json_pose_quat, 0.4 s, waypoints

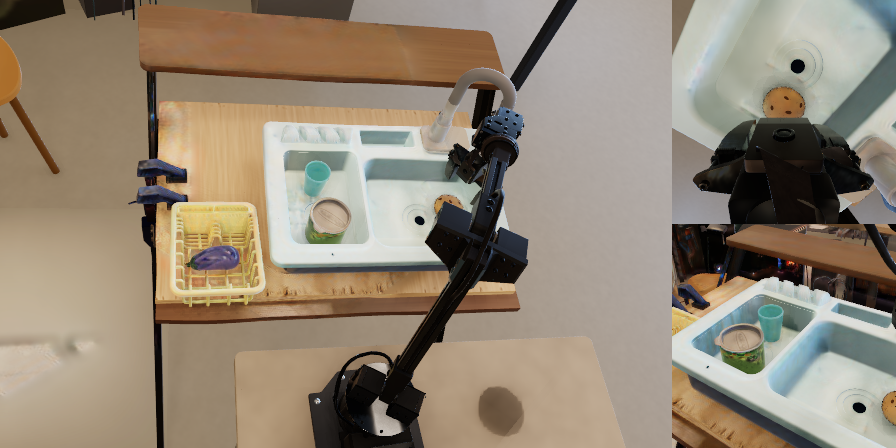R 313 -202 87, 1 -2 -100, 85 52 0, 55. Camera -186 263 881, 47 -25 -85, -17 -97 19
{"arm": {"position": [0.313, -0.202, 0.087], "rotation": [0.010, 0.490, 0.872, -0.004], "gripper": 0.055}}

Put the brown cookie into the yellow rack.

{"arm": {"position": [0.310, -0.200, 0.014], "rotation": [0.002, 0.489, 0.872, -0.004], "gripper": 0.056}}
